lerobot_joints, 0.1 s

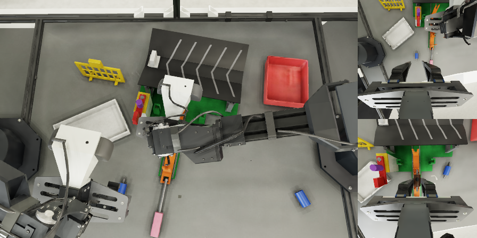R joints 3 34 -15 -20 80 110, 44 8 80, 34 -9 -94, -22 -98 2, 20. L joints -30 -2 8 20 91 -107, -97 149 218, 35 -7 -94, -22 -98 0, 43. Camera -146 -1 780, 30 0 -95, -1 -100 0
{"right_j1.pos": 3.4, "right_j2.pos": 34.2, "right_j3.pos": -15.2, "right_j4.pos": -19.9, "right_j5.pos": 80.2, "right_j6.pos": 110.0, "right_grip.pos": 32, "left_j1.pos": -29.8, "left_j2.pos": -1.8, "left_j3.pos": 7.6, "left_j4.pos": 19.8, "left_j5.pos": 90.8, "left_j6.pos": -107.3, "left_grip.pos": 69}

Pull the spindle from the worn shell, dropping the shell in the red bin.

{"right_j1.pos": 3.3, "right_j2.pos": 32.9, "right_j3.pos": -15.8, "right_j4.pos": -19.8, "right_j5.pos": 80.6, "right_j6.pos": 109.3, "right_grip.pos": 0, "left_j1.pos": -29.8, "left_j2.pos": -1.8, "left_j3.pos": 7.6, "left_j4.pos": 19.8, "left_j5.pos": 90.8, "left_j6.pos": -107.3, "left_grip.pos": 71}
